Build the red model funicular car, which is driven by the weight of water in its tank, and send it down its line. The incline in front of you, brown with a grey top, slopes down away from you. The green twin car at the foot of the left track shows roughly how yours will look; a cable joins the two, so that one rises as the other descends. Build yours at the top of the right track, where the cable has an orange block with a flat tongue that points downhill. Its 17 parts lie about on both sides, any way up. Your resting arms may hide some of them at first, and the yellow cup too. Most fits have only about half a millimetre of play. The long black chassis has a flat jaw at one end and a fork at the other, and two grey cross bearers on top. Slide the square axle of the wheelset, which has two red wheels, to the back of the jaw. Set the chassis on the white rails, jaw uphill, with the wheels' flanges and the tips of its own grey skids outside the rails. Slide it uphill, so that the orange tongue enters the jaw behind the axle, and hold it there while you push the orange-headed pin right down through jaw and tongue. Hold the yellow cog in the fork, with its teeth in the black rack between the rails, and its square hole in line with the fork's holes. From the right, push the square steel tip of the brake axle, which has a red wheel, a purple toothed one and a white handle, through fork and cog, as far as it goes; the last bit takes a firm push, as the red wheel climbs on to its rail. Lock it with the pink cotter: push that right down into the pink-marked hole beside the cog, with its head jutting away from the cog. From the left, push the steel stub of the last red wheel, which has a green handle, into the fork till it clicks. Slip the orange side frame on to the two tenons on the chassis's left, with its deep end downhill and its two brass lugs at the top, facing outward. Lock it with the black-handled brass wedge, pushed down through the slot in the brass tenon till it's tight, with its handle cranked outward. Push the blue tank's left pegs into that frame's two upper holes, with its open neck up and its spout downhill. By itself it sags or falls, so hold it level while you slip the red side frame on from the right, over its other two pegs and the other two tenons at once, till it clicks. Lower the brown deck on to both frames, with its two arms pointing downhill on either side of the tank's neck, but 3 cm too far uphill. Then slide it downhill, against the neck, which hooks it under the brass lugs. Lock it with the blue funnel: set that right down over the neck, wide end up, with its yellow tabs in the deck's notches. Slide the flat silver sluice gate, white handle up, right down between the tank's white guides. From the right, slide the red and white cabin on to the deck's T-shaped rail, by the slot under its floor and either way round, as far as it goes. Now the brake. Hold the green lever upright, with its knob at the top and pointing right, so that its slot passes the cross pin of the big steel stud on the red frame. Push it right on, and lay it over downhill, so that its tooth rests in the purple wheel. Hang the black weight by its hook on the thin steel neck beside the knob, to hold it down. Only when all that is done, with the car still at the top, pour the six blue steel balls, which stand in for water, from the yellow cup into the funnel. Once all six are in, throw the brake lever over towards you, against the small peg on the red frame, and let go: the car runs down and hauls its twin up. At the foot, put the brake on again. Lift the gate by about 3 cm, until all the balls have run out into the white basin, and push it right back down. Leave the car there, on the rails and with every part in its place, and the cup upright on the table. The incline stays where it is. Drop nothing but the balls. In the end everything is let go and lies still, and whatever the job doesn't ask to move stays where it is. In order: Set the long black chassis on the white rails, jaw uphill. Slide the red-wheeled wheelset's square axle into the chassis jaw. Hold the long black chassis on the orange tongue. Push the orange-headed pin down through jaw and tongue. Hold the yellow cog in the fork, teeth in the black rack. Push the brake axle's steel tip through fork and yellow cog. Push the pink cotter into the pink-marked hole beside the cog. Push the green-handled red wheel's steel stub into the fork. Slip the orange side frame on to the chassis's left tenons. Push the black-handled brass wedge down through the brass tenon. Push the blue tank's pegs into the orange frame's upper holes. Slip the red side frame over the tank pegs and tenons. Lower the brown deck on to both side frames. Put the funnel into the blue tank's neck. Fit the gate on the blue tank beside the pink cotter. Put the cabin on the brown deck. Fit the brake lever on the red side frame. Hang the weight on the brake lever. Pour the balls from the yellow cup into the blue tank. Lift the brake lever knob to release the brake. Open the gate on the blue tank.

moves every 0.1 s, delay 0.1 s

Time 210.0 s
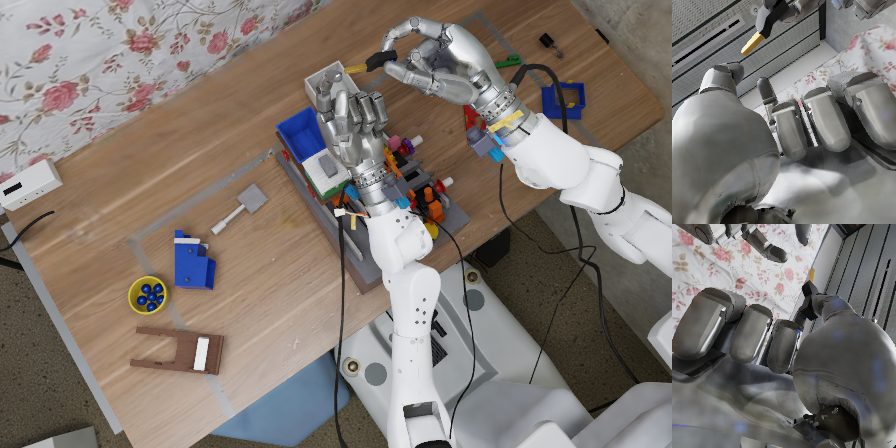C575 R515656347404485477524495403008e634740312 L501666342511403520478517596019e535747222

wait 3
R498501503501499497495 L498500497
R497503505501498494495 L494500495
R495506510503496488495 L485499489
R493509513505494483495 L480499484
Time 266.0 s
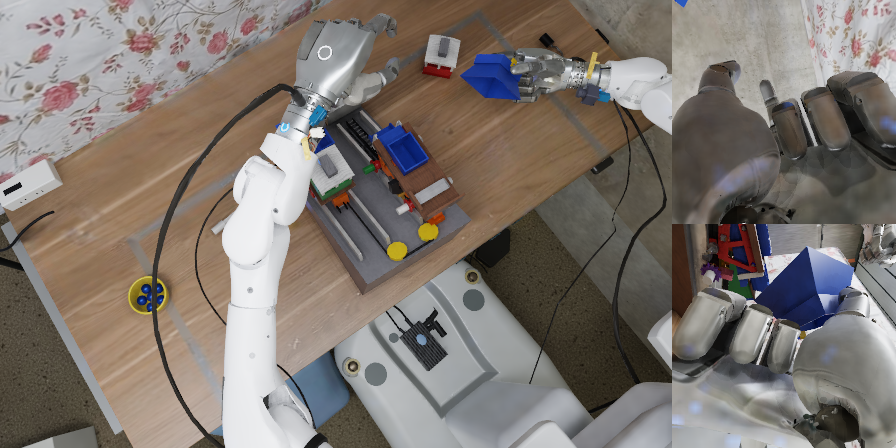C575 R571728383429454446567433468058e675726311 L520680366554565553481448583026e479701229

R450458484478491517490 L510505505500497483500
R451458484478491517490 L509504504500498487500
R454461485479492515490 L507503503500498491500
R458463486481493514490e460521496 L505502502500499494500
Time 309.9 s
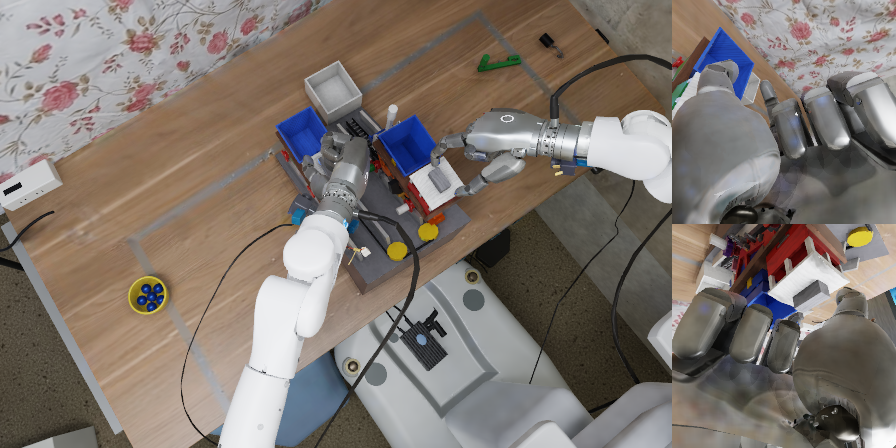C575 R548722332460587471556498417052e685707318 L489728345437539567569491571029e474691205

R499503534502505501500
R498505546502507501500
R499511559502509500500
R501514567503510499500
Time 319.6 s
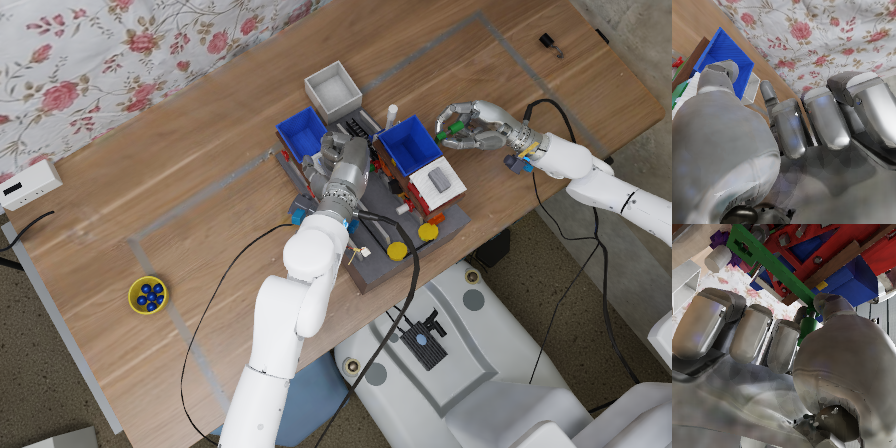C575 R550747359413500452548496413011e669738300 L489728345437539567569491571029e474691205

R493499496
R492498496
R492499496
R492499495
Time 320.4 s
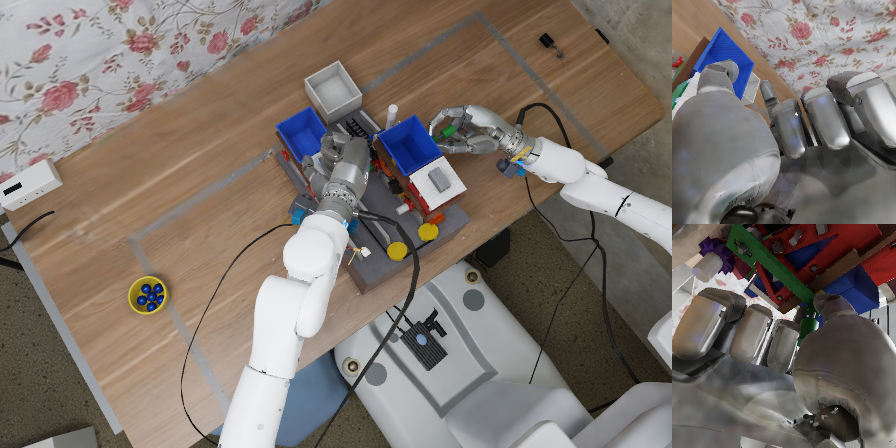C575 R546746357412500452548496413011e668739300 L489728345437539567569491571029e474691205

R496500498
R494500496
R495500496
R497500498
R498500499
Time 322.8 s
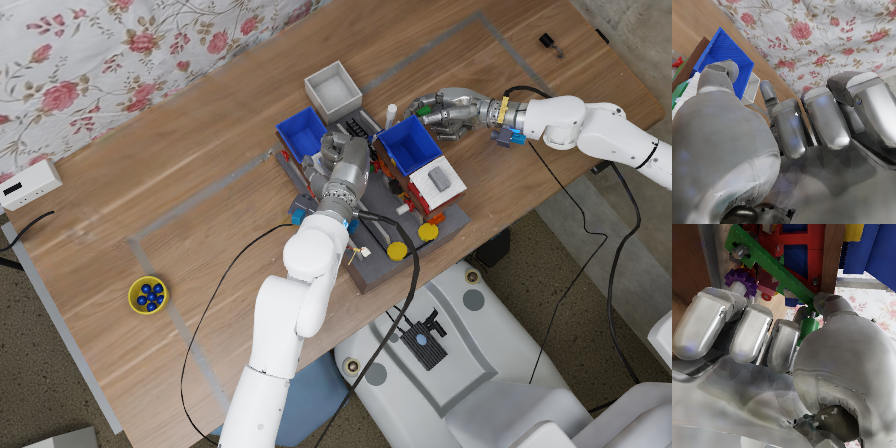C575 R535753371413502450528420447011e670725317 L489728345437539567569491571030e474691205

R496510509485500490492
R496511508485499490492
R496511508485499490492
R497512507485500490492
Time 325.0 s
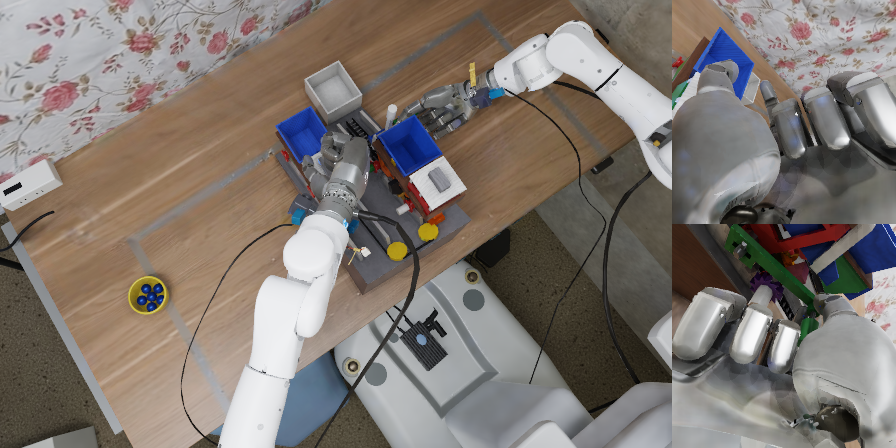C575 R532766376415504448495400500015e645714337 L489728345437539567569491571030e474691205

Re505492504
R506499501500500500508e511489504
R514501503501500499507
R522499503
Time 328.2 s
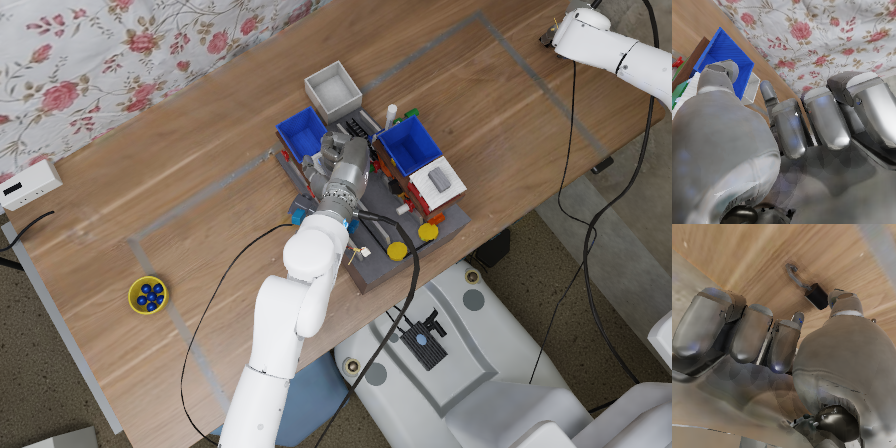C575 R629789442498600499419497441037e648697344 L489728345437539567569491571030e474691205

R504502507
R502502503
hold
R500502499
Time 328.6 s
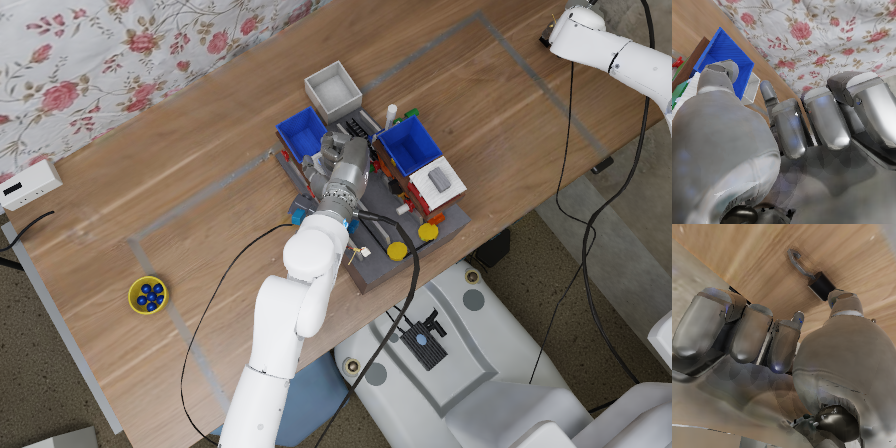C575 R630789445500600500419500442037e644697344 L489728345437539567569491571030e474691205

R499502499
R499502499
R500502499
hold
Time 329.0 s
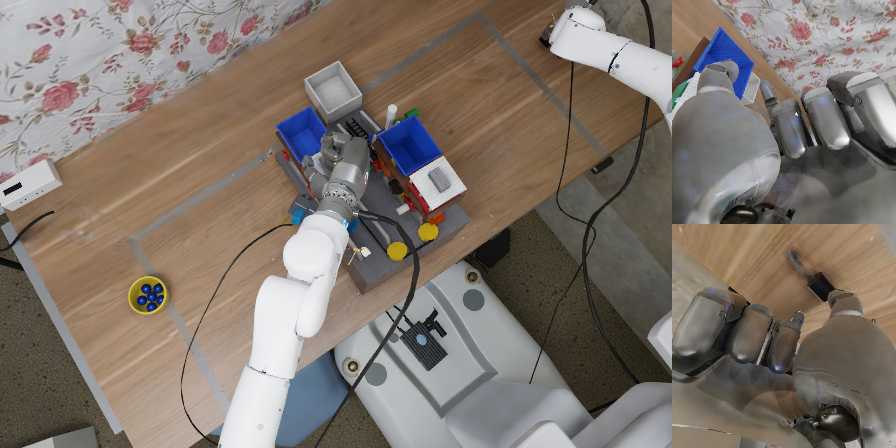C575 R630789445500600500419500441037e644697344 L489728345437539567569491571030e474691205

hold
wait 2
R501512500
R501525500
R501528498
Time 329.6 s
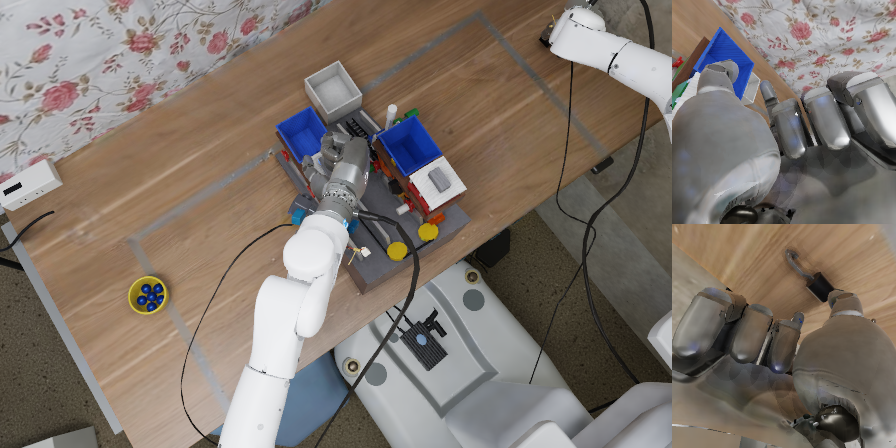C575 R629792446499600500419499441037e643698344 L489728345437539567569491571030e474691205

R503522498
R503513499
R501510498
R500508498
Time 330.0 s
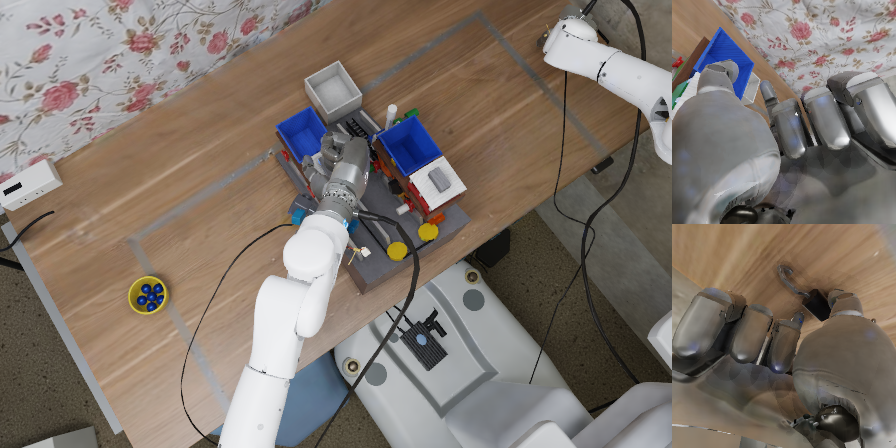C575 R630799445499600500419499442037e639702343 L489728345437539567569491571030e474691205

R500508499
R499506500500499499493
R499504500500500499493
R499503501500500500486
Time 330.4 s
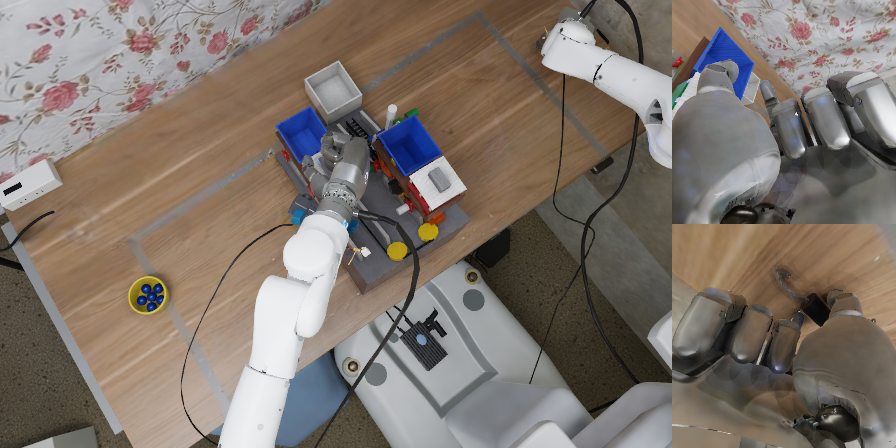C575 R630801446500600500419500442032e637703343 L489728345437539567569491571030e474691205

R498502501500500500489
R499501501500500500477
R498500500500499500482
R498500500500499500483
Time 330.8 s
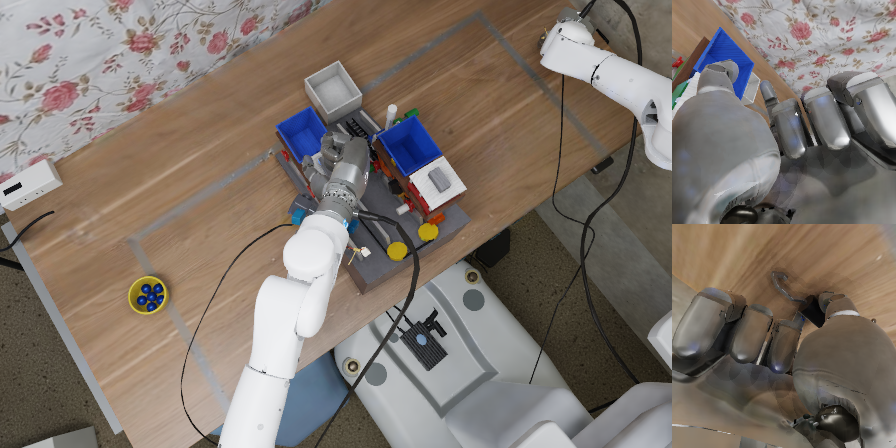C575 R630801446500600500419500442020e636704343 L489728345437539567569491571030e474691205

R499501500500500500483
R500501500500500499483
R499492499
R499484499
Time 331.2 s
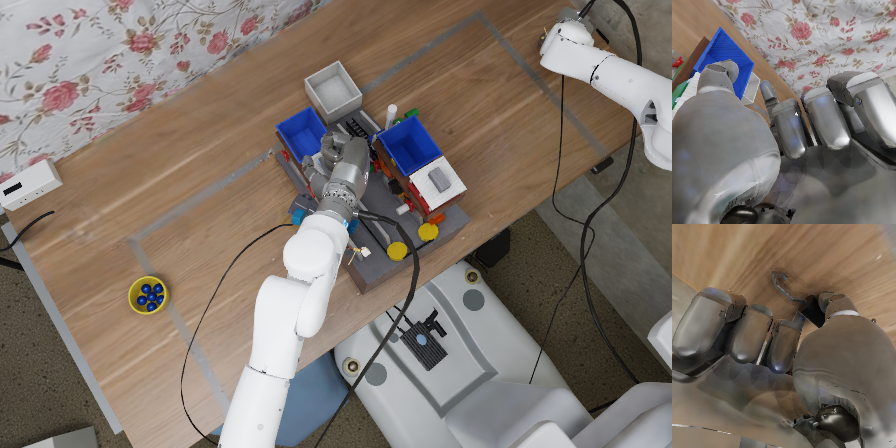C575 R630801446500600500419500441020e636703343 L489728345437539567569491571030e474691205

R500471502
R498464503
R496475504
R496489503
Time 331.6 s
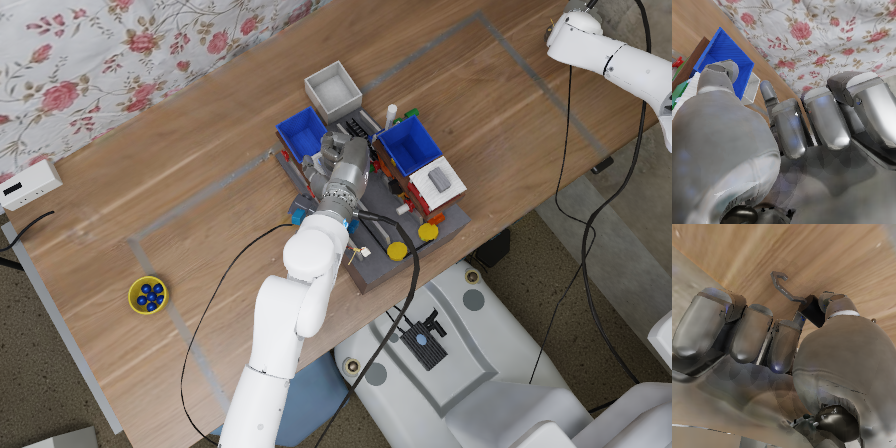C575 R630791445501600500419500442020e642699344 L489728345437539567569491571030e474691205

R498498501
hold
hold
hold
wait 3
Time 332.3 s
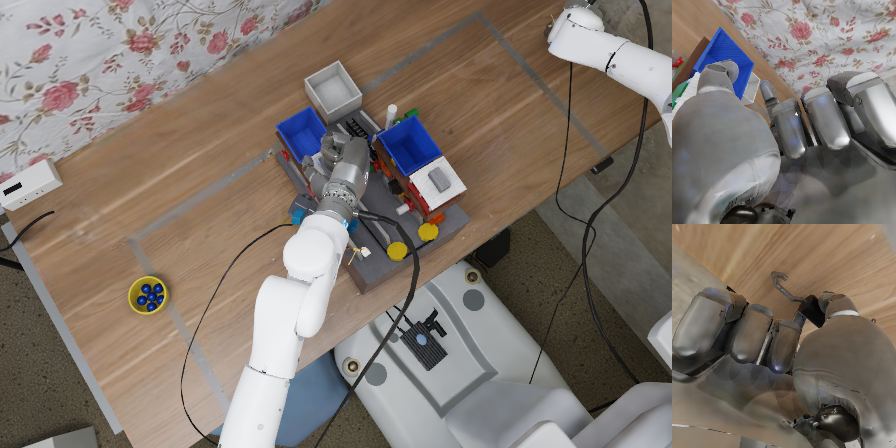C575 R630790446500600500419500441020e642697345 L489728345437539567569491571030e474690205

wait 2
R497496503 L495497496
R495492507 L491494493500500498500
R488480516 L482487487499498495500
R484471523 L475481484499496493500
R474459524501500504490 L476475487498491485500
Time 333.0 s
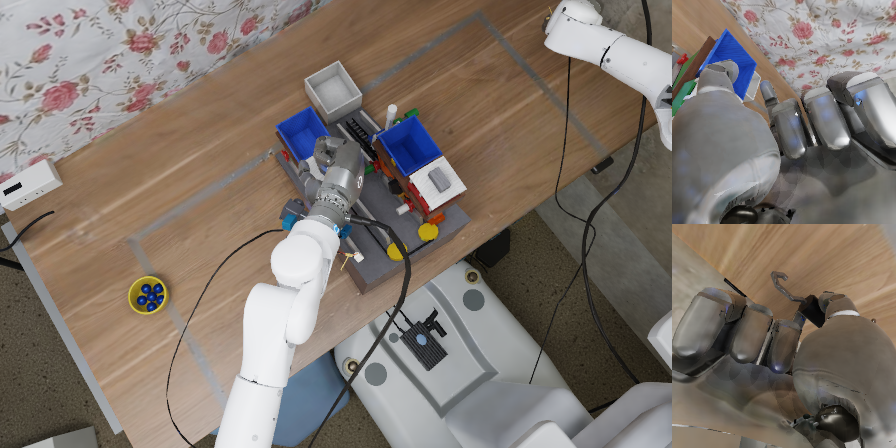C575 R625784451500600499419500441020e637694346 L485725341439544565568487572030e473688202

R470451520501501506490 L484473492497488477500
R471456507502501511490 L489471497497487475500
R471464496502501515490 L489472498497486475500e499500504
R468464483502501520490 L492473499497486474500e500503505
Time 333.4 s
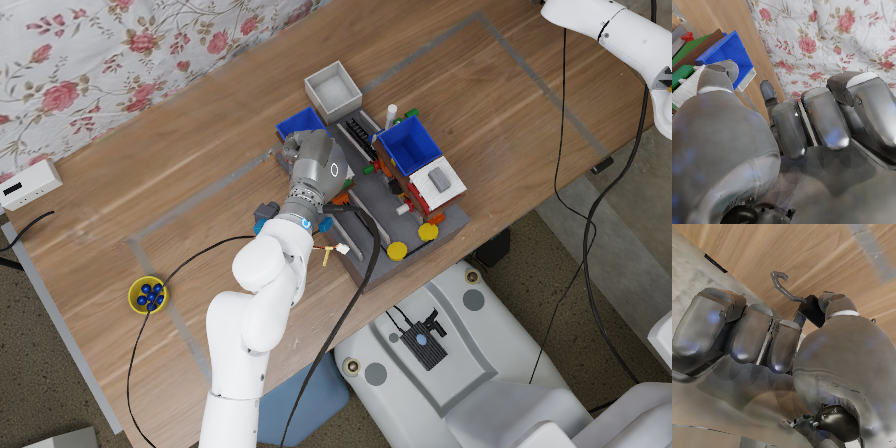C575 R615770454489599500419491442020e635688347 L482716338448566554549472582030e473684200

R457460477503501524490 L496475500497487473500
R453459473503500525490 L496477501496487473500
R457460473502500525490 L496477501496487473500
R461462472502500525490 L497476501496487473500
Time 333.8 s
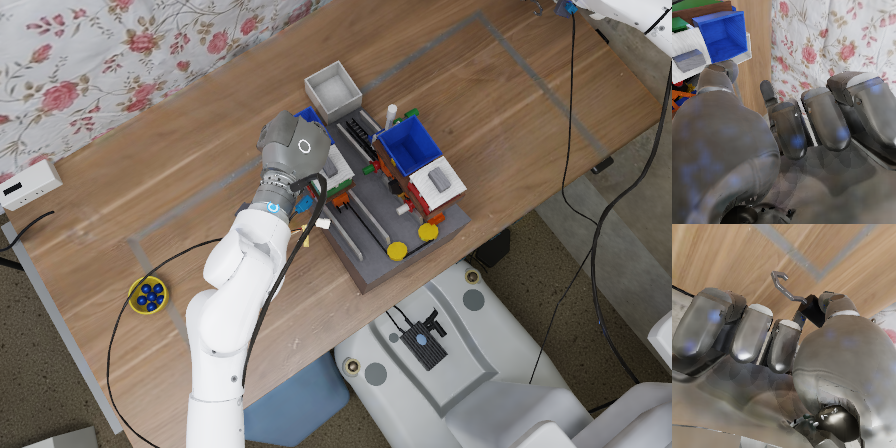C575 R599755445458591503425467443020e653687345 L482707337470586541519463591030e473685201

R463462473503501524490 L497477501496487473500
R462463470503502525490 L498477501497487474495
R461463467503502526490 L498478501496487474495e501506501
R463464465503501526490e535503479 L499479500496487473500e501508501
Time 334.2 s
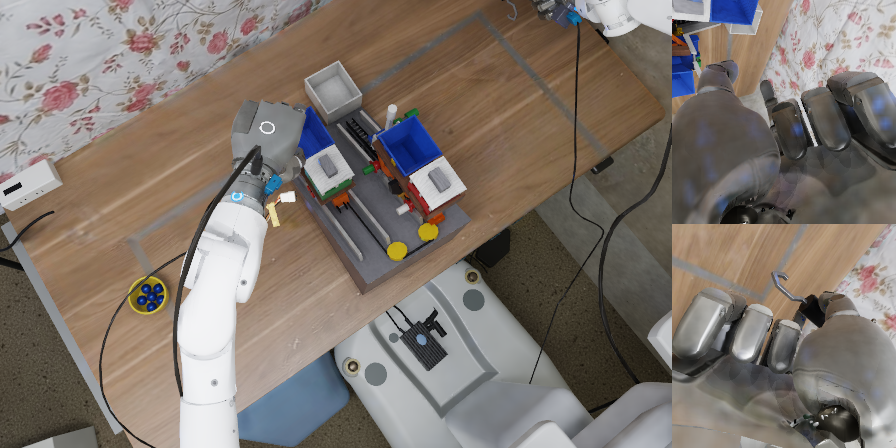C575 R582739433428569507440443443020e665690339 L482698337500594533488467594028e473684202

R462466463503501526490e532503478 L501479500496487472500
R462469462502501526490 L501481499496487473500
R462471459502501527490 L503480500496488473500
R463471459502501526490 L503480500496488473500
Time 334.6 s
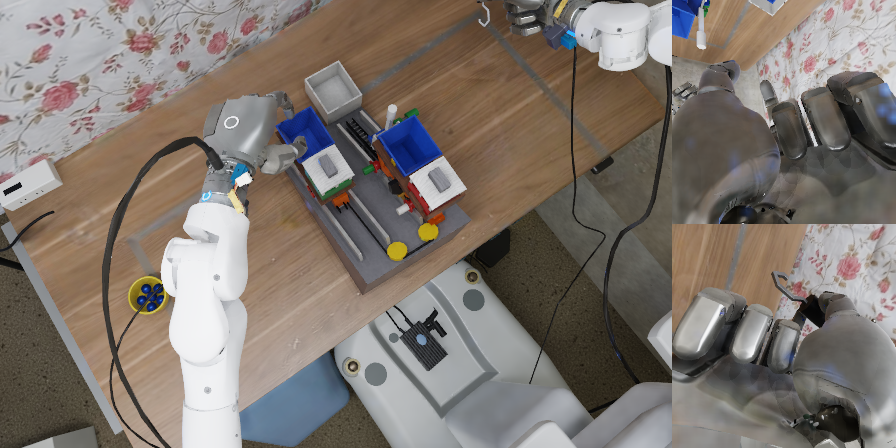C575 R566723419407535511465427441020e676694331 L483690338532590530460484590027e473686202

R461473456501501526490e502545482 L503479501496487473500
R459472456501501527490e492559482 L505479502496488473500
R460470456501501529490 L506479502496488473500e501509508
R460467456502501529490 L506481503497488475500e501511510
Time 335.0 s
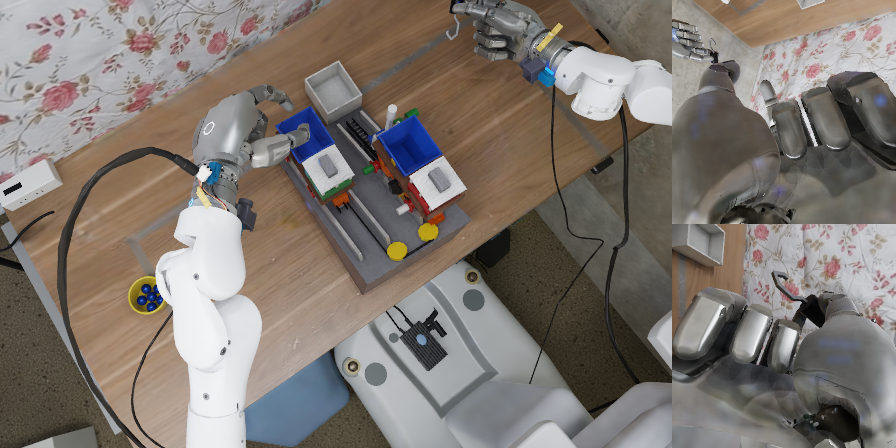C575 R548708402401492515497421438020e675712323 L484681338562570534441513580027e473687203

R458471454501500528490 L509483504498489476500
R456472453500500528490 L512490506498492482500
R456470454501500529490 L515494509498494487500
R455469453501499529490 L519499512499497492500
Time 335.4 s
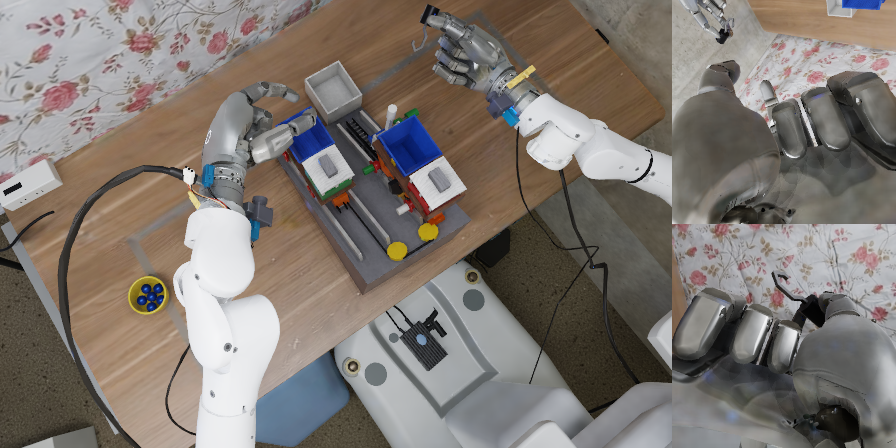C575 R535696387411458516523427435020e662730316 L488677340574554541438531572027e474690207

R454472454500499528490 L521502513500499496500
R457473457501500526490e428531461 L516502509
R459475459501500524490e429521459 L512502506500500498500
R466481467500500521490 L505500503
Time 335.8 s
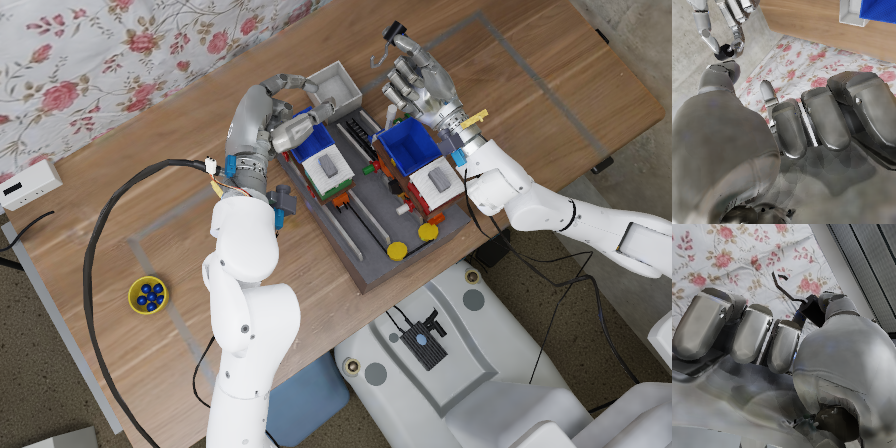C575 R519683370434426514548444433020e637744304 L494678344576550542438536570027e474694212

R470485472500500519490 L503499501
R480493475501500514490
R487501475501500509490
R494506483500500505490
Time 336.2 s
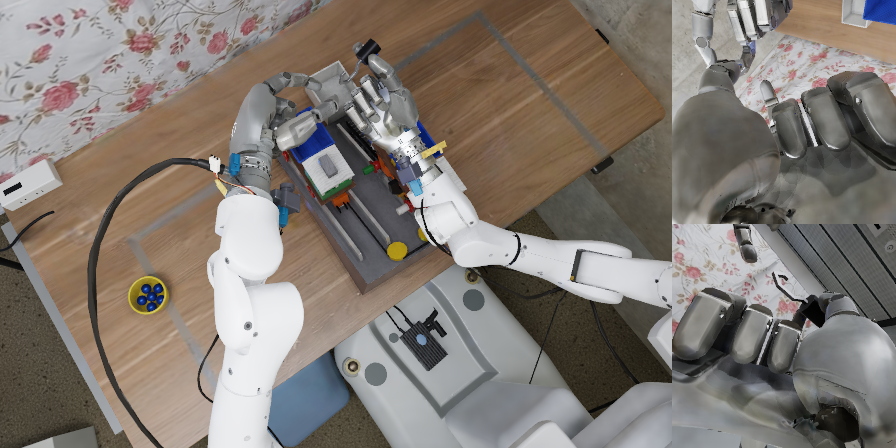C575 R509677359454412513560458432020e617745293 L495678345576549542438536570027e474694213

R496505488499500503490
R499504495
R500502498
hold
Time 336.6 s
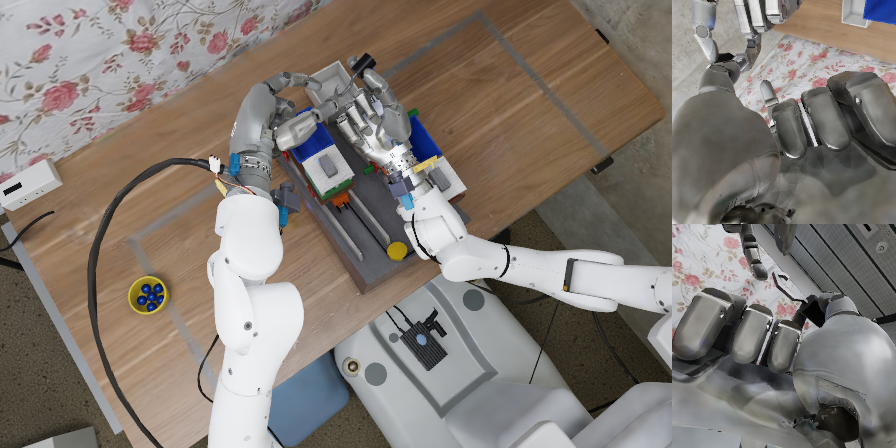C575 R508678355458410514562460432020e614745290 L495678345576549542438536570027e474694213

hold
hold
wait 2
L507503503499501500500
L514505506
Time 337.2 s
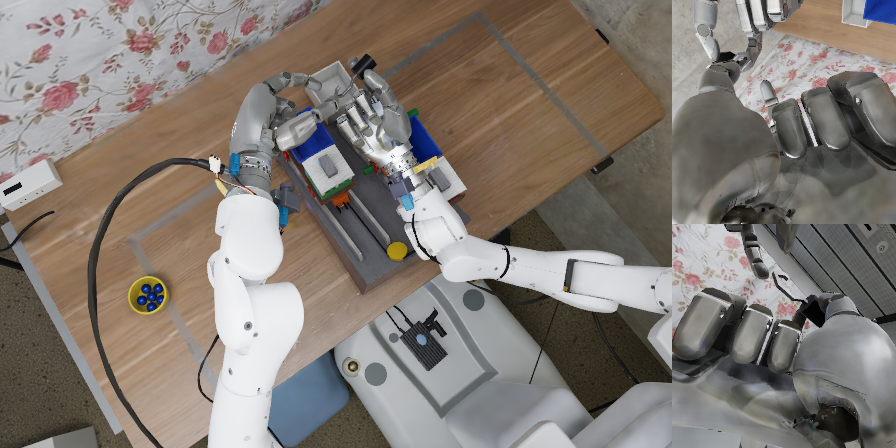C575 R508678355458410514562460432020e614746290 L495678345576549542438536570027e474694214

L515506507499502500500
L513506506
L509506505
L507506504
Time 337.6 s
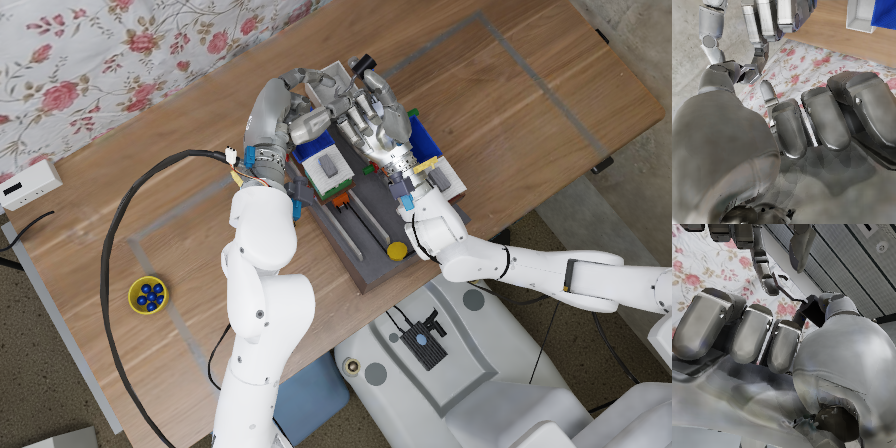C575 R508678355458410514562460432020e614746290 L500680347577549540440537571027e475695216

L505505503
L505506503499500500495
L506506503500500500495
L506504503
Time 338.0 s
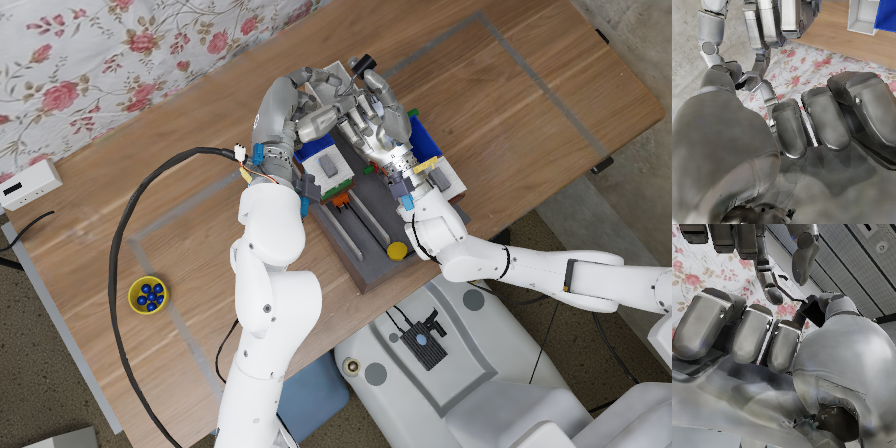C575 R508678355458410514562460432020e614746290 L502681348577549540440537571023e475696218

L503503502500500500491
L500502502499500500490
L499501502499500500491
L499500502500500500495
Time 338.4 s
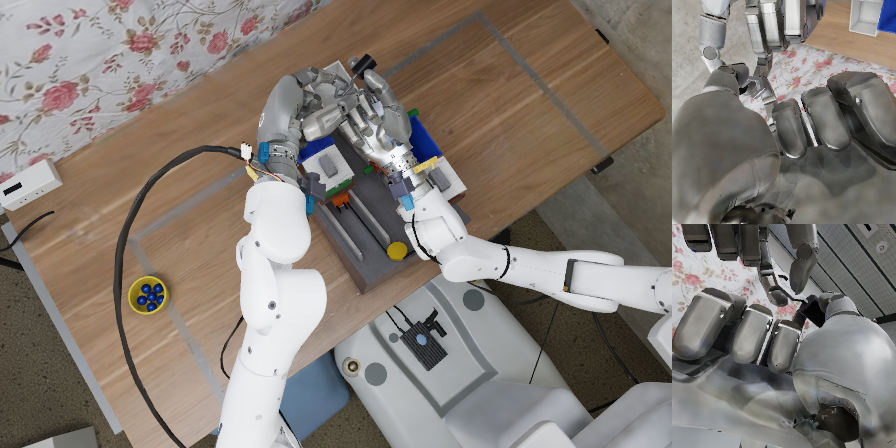C575 R508678355458410514562460432020e614746290 L504682349577549540440537571009e475697218

L499500501500500500495
Le498496498
hold
hold
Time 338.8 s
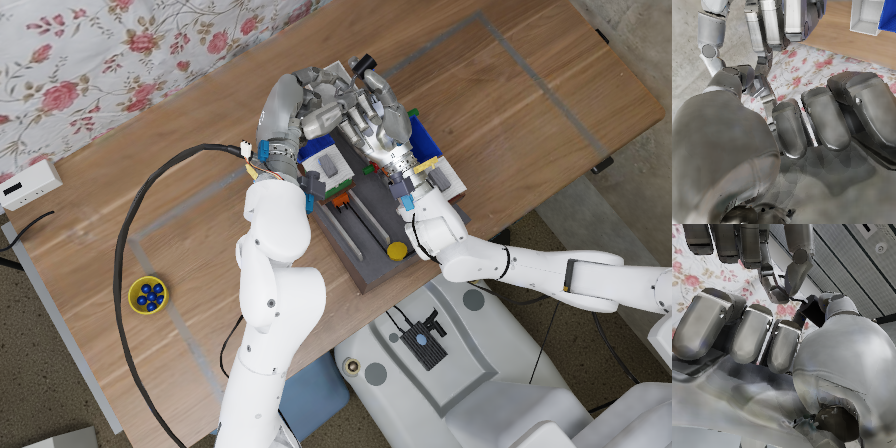C575 R508678355458410514562461432020e614746290 L504681349577549540440537571002e475696219

hold
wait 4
R500500500500500500508
hold
R500500500500500500514
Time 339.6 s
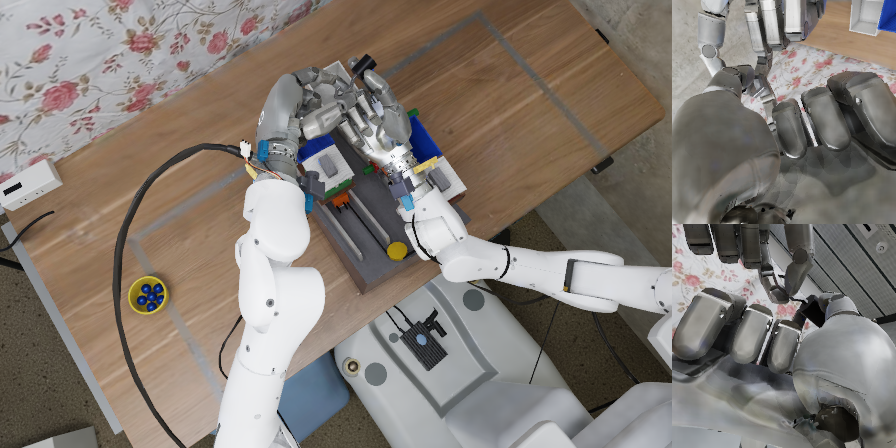C575 R508678355458410514562460432020e614746290 L504681349577549540440537571002e475695218

R500500500500500500513
R500500500500500500505 L499494500
L498487499
L497475498
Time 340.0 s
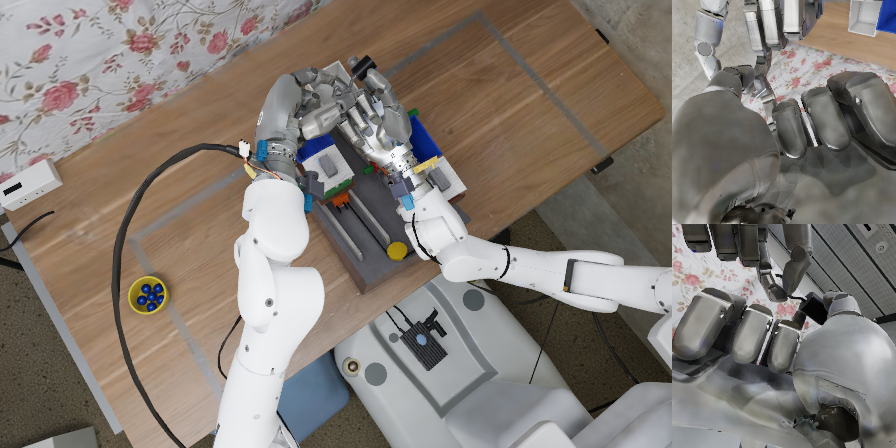C575 R508678355458410514562460432027e614746290 L503681349577549540440538570001e475695219

L496467497
L498474498
L499486500
L501497500
